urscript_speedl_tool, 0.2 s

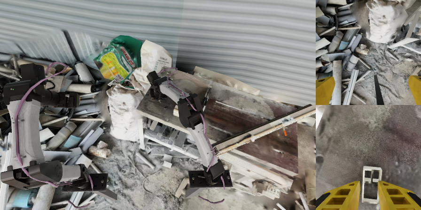R 12 887 668, -1 93 37, 100 0 4, 22. L -399 597 423, -3 88 48, 100 2 2, 94. Camera 905, 1 83 56, 100 -1 0

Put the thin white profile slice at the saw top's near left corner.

speedl(in_tool([-0.053, -0.053, -0.022, 0.01, 0.02, -0.05]), a=5) # right
rq_move(255) # right
speedl(in_tool([0.000, 0.000, 0.000, 0.00, 0.00, 0.00]), a=5) # left
rq_move(0) # left
